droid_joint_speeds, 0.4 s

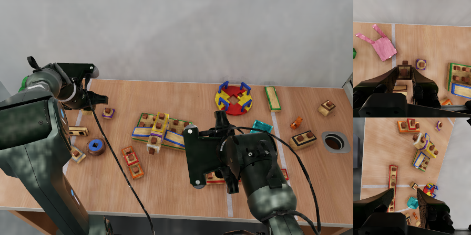R joints 10 51 -35 0 50 -92, 203 -107 143, 46 10 -88, 86 20 47, 52. L joints 20 103 -63 -19 37 35, 380 262 62, 39 -5 -92, -2 -100 4, 31. Camera -112 -31 712, 58 3 -81, 6 -100 0

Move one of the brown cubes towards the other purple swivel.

[0.00, 0.00, 0.00, 0.00, 0.00, 0.00, 0.47, 0.16, 0.01, 0.35, -0.61, -0.25, 0.94, 1.00]
